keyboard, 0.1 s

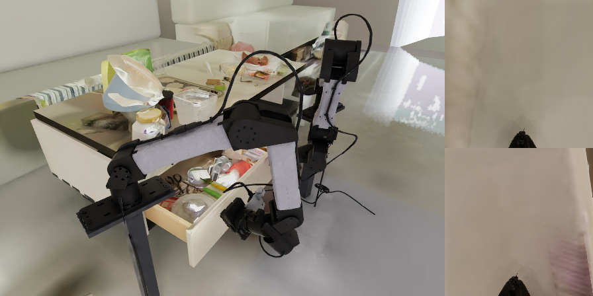R 185 599 838, -81 53 24, -36 -78 52, 0. L 5 609 593, -55 50 67, 53 83 -19, 0. Camera 458, 0 53 85, 100 0 0

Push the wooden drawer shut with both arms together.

R> a5 f3 w8 i1 e1 L> a6 w4 q1
